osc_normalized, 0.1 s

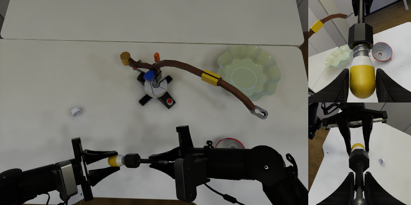R 203 -12 294, 4 86 -51, 90 19 38, 9. L 203 89 238, 37 -92 -16, -85 -25 -47, 28. Camera 106 -16 863, 38 3 -93, 9 -100 0

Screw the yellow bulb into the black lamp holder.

[0.000, -0.002, 0.001, 0.000, 0.000, 0.000, 1.00, 0.000, 0.000, 0.000, 0.000, 0.000, 0.000, 0.52]
